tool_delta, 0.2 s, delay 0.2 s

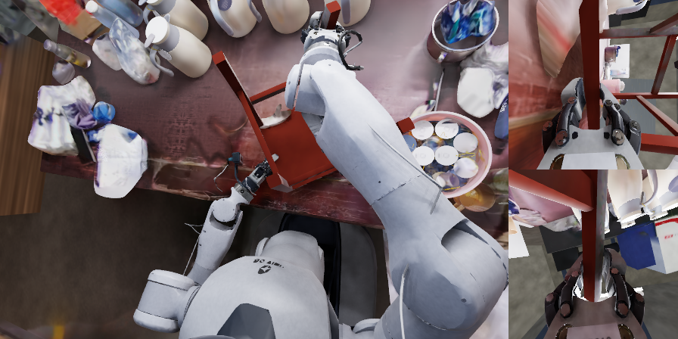R -58 597 351, -1 61 79, -95 -24 18, 30. L -264 895 96, 63 24 74, 23 -97 11, 25. Camera 954, -36 93 6, 93 36 0

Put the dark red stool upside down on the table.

R499500500500501500547 L499500499500500500530
